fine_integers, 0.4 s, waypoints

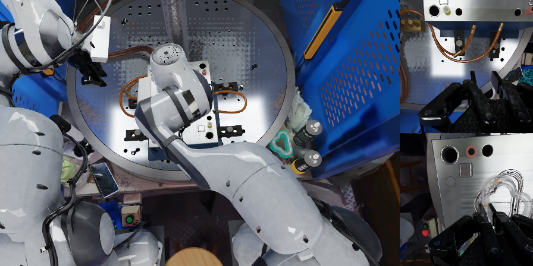R 413 30 329, 0 0 -100, 100 -1 0, 11. L 526 267 423, 0 -14 -99, -100 -3 1, 33. Camera 65 -17 1115, 35 -2 -94, -7 -100 0
41270,2996,32926,-22344,-22079,49,1117,52645,26696,42278,21752,-21113,1501,3257

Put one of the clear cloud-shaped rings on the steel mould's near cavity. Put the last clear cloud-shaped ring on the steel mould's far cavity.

41276,2915,30880,-22370,-22074,61,47,52632,26708,42302,21713,-21249,1432,3184
